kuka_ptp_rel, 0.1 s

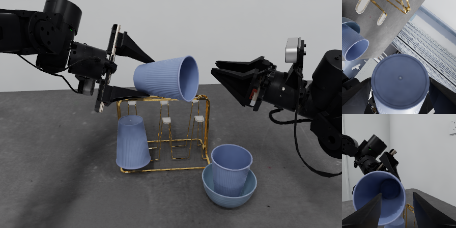R joints 17 63 25 56 -44 12, 272 -97 297, 45 86 21, 89 -46 -1, 34. L joints -19 87 75 -29 57 -90, 314 38 267, 11 -92 -37, 64 -22 74, 63. Camera -199 37 482, 86 -8 -50, -9 -100 0

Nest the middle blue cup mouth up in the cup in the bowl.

R: PTP_REL {A1 0.00, A2 -0.02, A3 -0.05, A4 0.03, A5 -0.01, A6 0.00}
R: GRIP(33.5)
L: PTP_REL {A1 0.02, A2 0.12, A3 0.11, A4 -0.06, A5 0.03, A6 0.02}
L: GRIP(22.0)
